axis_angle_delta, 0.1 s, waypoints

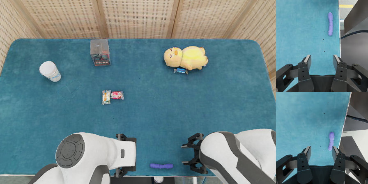R 289 -220 115, -4 49 -87, -100 2 6, 46. L 282 -1 149, 1 -31 -95, -100 1 -1, 48. Camera 255 -50 858, 36 2 -93, 1 -100 -2

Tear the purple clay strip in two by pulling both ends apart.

right position: -2.5 1.5 -4.9; rotation: -0.75 0.45 0.48 1.8; gripper: 4.6
left position: -1.7 -5.9 -6.6; rotation: 0.73 0.61 -0.31 1.0; gripper: 4.6
